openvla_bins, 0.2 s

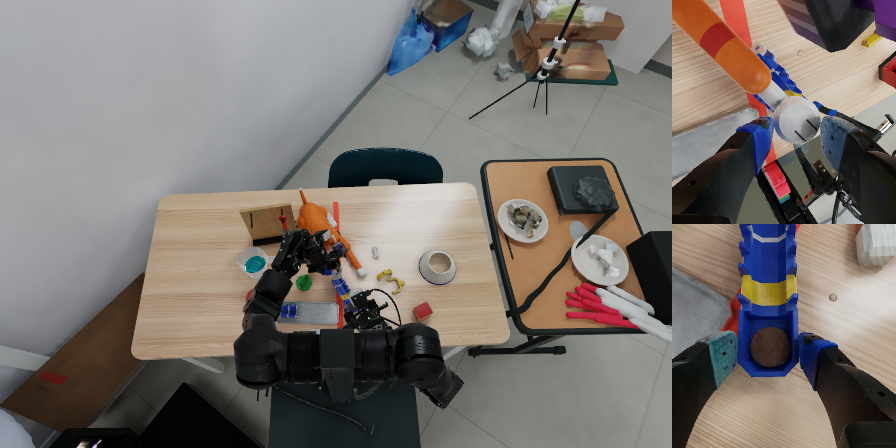R 54 258 1253, -35 -24 91, 88 -42 23, 38. L -3 150 1229, 51 52 68, 85 -19 -50, 30. Camera 1276, -1 -46 -89

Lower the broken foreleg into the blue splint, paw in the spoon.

128 128 128 128 128 127 0 127 126 127 123 132 126 0
